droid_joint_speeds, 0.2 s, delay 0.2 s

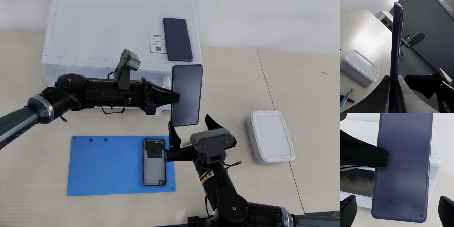R joints 77 43 -27 -78 65 93, 232 -198 304, 94 16 -30, 18 -98 2, 88. L joints -39 111 -81 73 -53 -100, 296 -159 321, 1 -100 -7, -77 -6 64, 6. Camera -5 -10 867, 41 -22 -88, -8 -98 21

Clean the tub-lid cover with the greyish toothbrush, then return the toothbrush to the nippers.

[-0.38, -0.08, -0.16, 0.75, -0.12, -1.21, 0.11, -0.03, -0.22, 0.44, -0.17, 0.17, 0.87, 1.00]
